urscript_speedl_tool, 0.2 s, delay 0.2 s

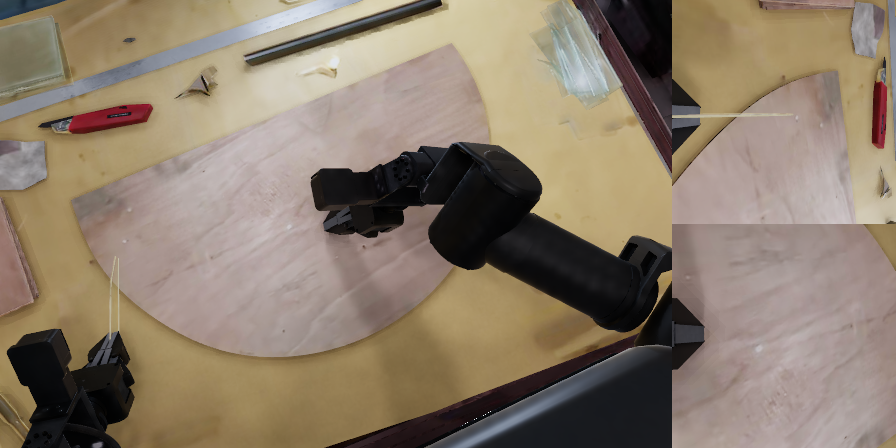R 0 800 210, -55 83 -10, -20 -2 98, 0. L -303 756 27, -10 76 64, 98 -4 20, 2. Camera 822, 0 97 25, 100 0 0

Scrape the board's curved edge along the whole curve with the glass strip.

speedl(in_tool([0.000, 0.000, 0.000, 0.00, 0.00, 0.00]), a=5) # right
rq_move(255) # right
speedl(in_tool([0.064, -0.061, 0.042, -0.06, -0.09, 0.04]), a=5) # left
rq_move(255) # left
